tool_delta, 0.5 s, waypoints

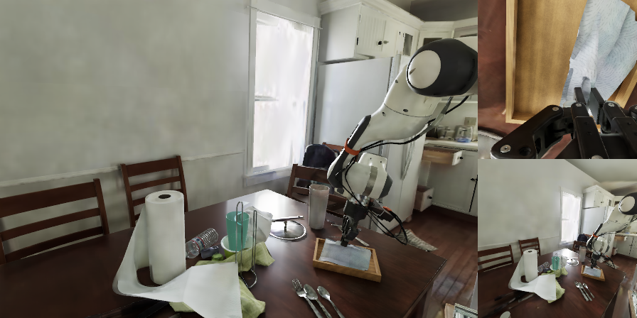R 400 505 847, -19 98 4, -21 0 -98, 9. Camera 584, 0 22 98, 100 -1 0

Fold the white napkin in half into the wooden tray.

R503511532499498499491
